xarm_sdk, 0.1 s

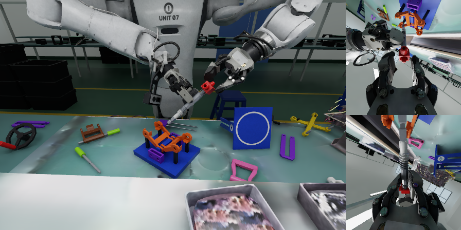R 384 75 188, 66 54 -52, -75 49 -45, 16. L 385 133 244, 18 -78 -60, 66 55 -51, 40. Camera 844 18 394, -87 0 -49, 0 100 0
right.set_servo_cartesian([383.8, 75.1, 188.4, -139.1, 46.4, -90.9])
right.set_gripper_position(114)
left.set_servo_cartesian([385.0, 133.4, 243.9, -139.4, 38.4, 157.4])
left.set_gripper_position(284)

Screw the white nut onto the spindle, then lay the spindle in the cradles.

right.set_servo_cartesian([383.9, 74.9, 188.4, -139.2, 46.4, -91.0])
right.set_gripper_position(0)
left.set_servo_cartesian([392.9, 163.4, 255.8, -139.6, 36.1, 159.2])
left.set_gripper_position(290)
